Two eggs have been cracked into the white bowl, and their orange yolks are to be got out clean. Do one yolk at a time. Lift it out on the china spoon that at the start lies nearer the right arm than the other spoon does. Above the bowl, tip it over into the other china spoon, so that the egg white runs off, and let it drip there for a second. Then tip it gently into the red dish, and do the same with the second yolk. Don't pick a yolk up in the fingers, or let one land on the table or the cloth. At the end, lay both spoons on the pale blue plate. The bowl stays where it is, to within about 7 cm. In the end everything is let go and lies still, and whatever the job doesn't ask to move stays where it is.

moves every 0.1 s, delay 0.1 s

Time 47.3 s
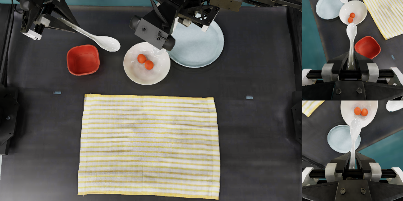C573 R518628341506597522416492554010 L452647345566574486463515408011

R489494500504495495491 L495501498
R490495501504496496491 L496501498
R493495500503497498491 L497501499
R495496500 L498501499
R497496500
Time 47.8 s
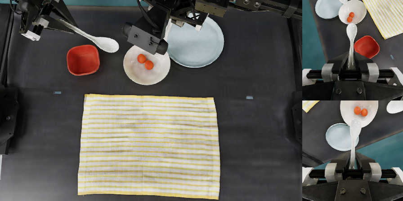C573 R515628341510596526413496549010 L451648344566574485463515408011

R497497500
R497497500
R497497500
R497498500
hold
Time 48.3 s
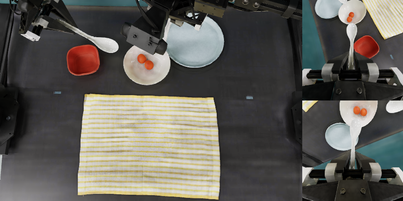C573 R514627341510596527413495548010 L451648344566574485463515408011

hold
hold
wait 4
R502512500501500499491
R502523499502500499491
R503529498503500498491
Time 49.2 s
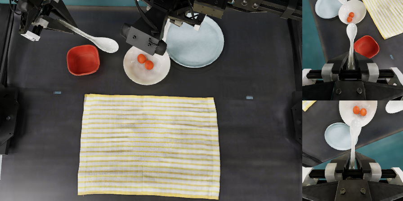C573 R514628341510595528412495548010 L451648344566574485464515408011

R503521498
R504519499
R505519501
R506519501
R506517502
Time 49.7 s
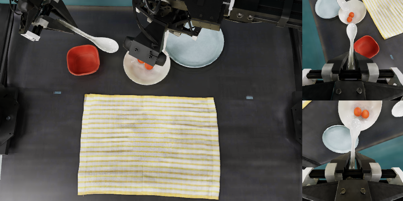C573 R514636340510595531412494547010 L451648344566574485464515408011

R506514502
R505511502
R504511501
R505512501
R505512501
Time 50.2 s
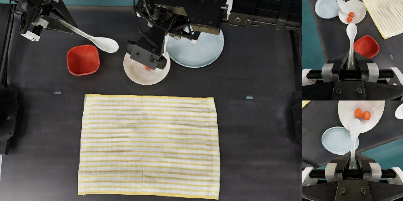C573 R514639340510595531412494546010 L451648344566574485464515408011

R505510502498502501491
R505508503496502503491
R505506502496502503491
R506502504498502502491
R506499504
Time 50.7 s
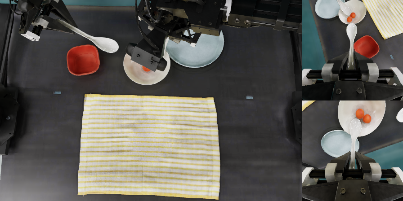C573 R514643340508596528412494547010 L451648344566574485464515408011

R505497502
R506497503
R505496503
R504497503
R503499502
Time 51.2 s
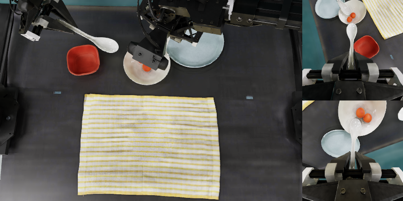C573 R515643340508596528412493547010 L451648344566574485464515408011

hold
hold
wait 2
R500504500497500502491
R499509500495500504491
R498511500495501505491
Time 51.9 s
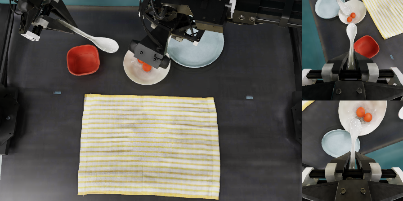C573 R515643341506596526412493548010 L451648344566574485464515408011

R498511499497501505491
R498509498496500505491
R498506498496499506491
R498506499495500506491
R499506499495500507491
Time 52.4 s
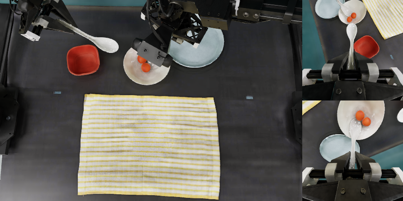C573 R515647340499598520413489548010 L451648344566574485464515408011

R497505498496500505491
R496503496497500504491
R494503495498500502491
R493502493498500502491
R493502494
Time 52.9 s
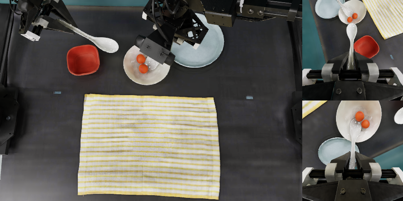C573 R514649340493599515414486549010 L451648344566574485464515408011

R492502493499499502491
R491501493
R491502492499499502491
R490502491
R489502490
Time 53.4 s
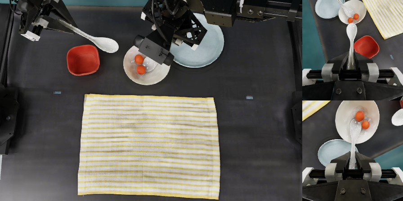C573 R513649339491599514415485550010 L451648344566574485464515408011

R489501490499499502491
R488501490
R488500490498499502491
R488499490
R488499491
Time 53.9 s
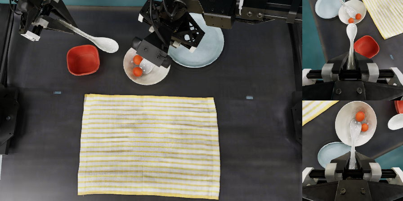C573 R511648337488598513415483549010 L451648344566574485464515408011

R488499491
R490501492
R492503493
R493504494
R493504494
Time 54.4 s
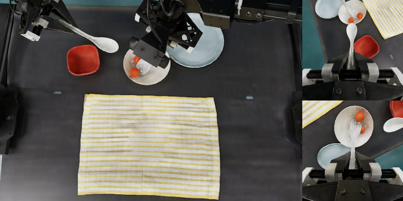C573 R509646336487598513414483549010 L451648344566574485464515408011

R494505494
R494505494
R495503495
R497501497
hold
hold
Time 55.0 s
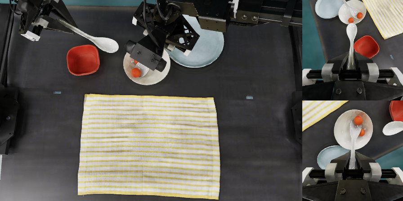C573 R507647334487598512414483548010 L451648344566574485464515408011

hold
hold
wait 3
R502503502496501505491
R504506502492502509491
R508508505489502513491
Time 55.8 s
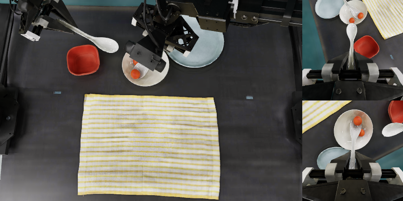C573 R507649333485598509415482549010 L451648344566574485464515408011

R511506510488502515491
R511505510487502516491
R510505508487502516491
R510501507488502514491
R511498507489503513491
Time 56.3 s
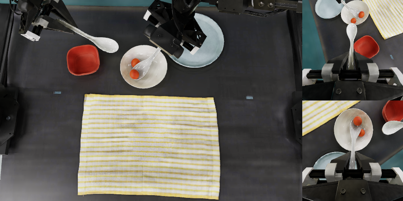C573 R509653335465593491419474553010 L451648344566574485464515408011

R517486507494505508491
R521477507498507503491
R525474506500508500491 L514501495
R528476505501508499491 L528502490
R522486505500506499491 L526502489
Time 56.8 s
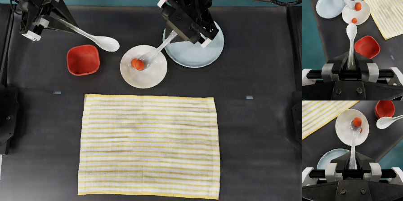C573 R515646338456589488426471560010 L453648344566574487465515408011

R524490506501506499491 L530503487
R528493506500508498491 L534504488
R523494505500507498491 L529503490
R523496506501507498491 L529503488
R524498504501507498491 L527503490
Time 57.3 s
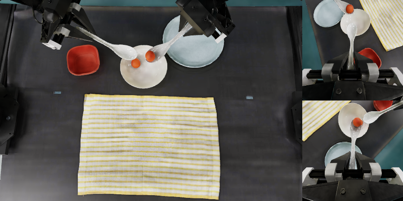C573 R523641339457590493431472566010 L465649339566574486464515408011

R525498505501507498491 L529502490
R518499505500505499491 L521501491
R512501503 L517501494500502500491
R508502501 L516501496
R506502500 L517501495
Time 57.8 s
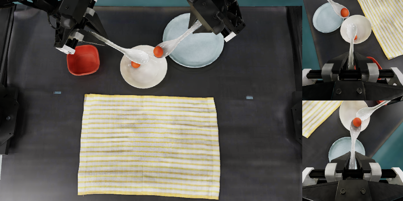C573 R528640341457590497434472570010 L473650337566574486464515408011

R506502501 L515501493
R506502501 L514501494
R504502501 L512500495
R503502501 L512500495
L512500496
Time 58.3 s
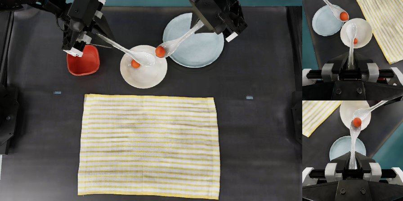C573 R530641341458591497435472571010 L477650335566574486464515408011

L511501496
L508499497
L506499497
L505499498
L504499498
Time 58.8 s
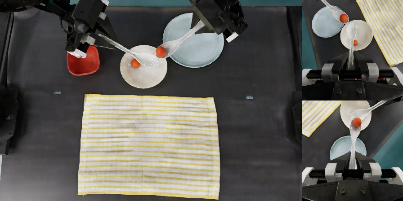C573 R530641341458591496435473571010 L479651334566574486464515408011

L504499498
L504499498
L504499498
L502500499
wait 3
R495495499504499493491
R490489499507499487491
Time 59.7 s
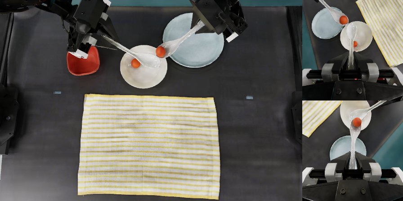C573 R530641341459591497435473571010 L480650334566573485463515408011

R484486495510497483491
R482487492510496481491
R483487493511497481491
R484487494511497481491
R483488493510498481491
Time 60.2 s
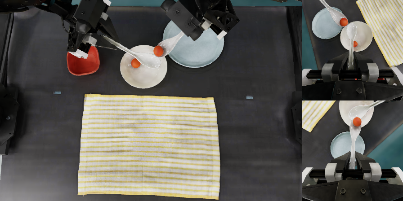C573 R526635340482598509430481568010 L480650334566573485463515408011

R483488492510498481491
R483489492510498482491
R484490492509498484491
R487493494508498487491
R491495497505499492491
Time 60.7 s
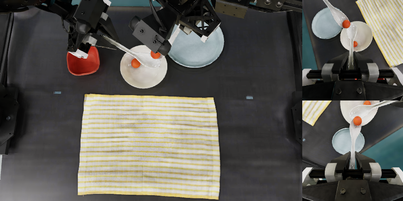C573 R520630337508597521425492566010 L480650334566574485463515408011

R492497497505499494491
R492497497505499493491
R491497496505499492491
R489495494505498493491
R489495495505499493491
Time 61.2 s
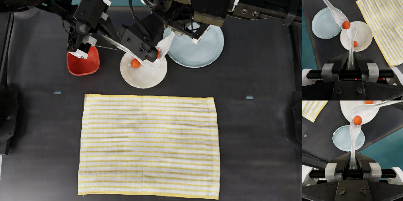C573 R517629336518595526424496565010 L480650334566574485463515408011

R492496496504499495491
R495497497503499497491
R496497498
R497498498
R497499498
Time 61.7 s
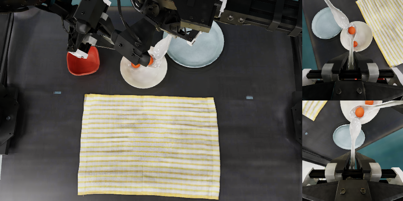C573 R516628336523593529424498565010 L480650334566574485463515408011

R497499498
R497499498
R498500499
hold
hold
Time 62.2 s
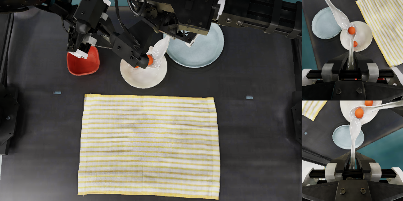C573 R515628335523592530424498564010 L480650334566574485463515408011

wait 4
R509493504498500505491
R518487509496500510491
R519485508496501510491
R518488509498503507491
R513494503499505504491
